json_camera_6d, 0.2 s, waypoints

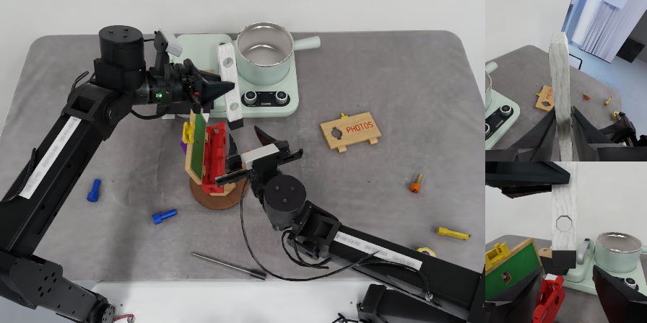R 3 -49 687, -38 -78 49, 92 -32 20, 50. L -31 -141 640, 92 -13 38, 38 62 -69, 12. Camera 873, 0 -42 -91
{"right": {"position": [0.003, -0.049, 0.687], "rotation": [0.002, -0.530, -0.848, 0.925, -0.321, 0.203], "gripper": 0.050}, "left": {"position": [-0.031, -0.141, 0.640], "rotation": [0.144, -0.777, -0.612, 0.376, 0.615, -0.693], "gripper": 0.012}}

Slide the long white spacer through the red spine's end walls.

{"right": {"position": [-0.004, -0.059, 0.693], "rotation": [0.000, -0.530, -0.848, 0.920, -0.332, 0.207], "gripper": 0.051}, "left": {"position": [-0.031, -0.142, 0.635], "rotation": [0.139, -0.767, -0.626, 0.368, 0.627, -0.687], "gripper": 0.000}}
